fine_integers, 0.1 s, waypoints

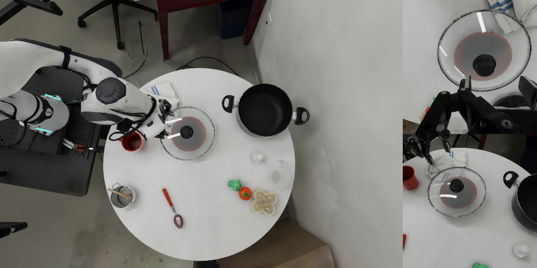R 558 33 217, 27 -1 -96, 4 100 0, 67. Camera 710 -95 1026, -3 14 -99, 98 17 -1
55767,3284,21730,515,28629,-116,6666

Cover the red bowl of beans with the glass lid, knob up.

done
